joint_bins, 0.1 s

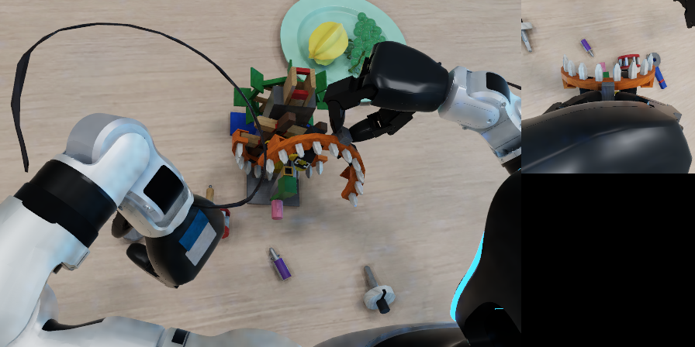R joints -69 -44 35 18 -12 -38 23, 303 -10 213, -31 40 -86, 18 91 36, 13, tips -32 76 131, -33 95 124, -59 42 53. L joints -54 84 -29 -17 55 -89 -9, 176 240 173, 21 67 -71, -57 -51 -65, 14, tips 24 73 117, 24 95 119, 54 44 49. Camera 6 210 728, 41 -20 -89, -6 -98 19

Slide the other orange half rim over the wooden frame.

126 129 128 131 120 125 122 0 128 128 128 128 128 128 128 128 128 129 123 123 127 173 131 169 54 128 128 128 128 128 128 128 128 128
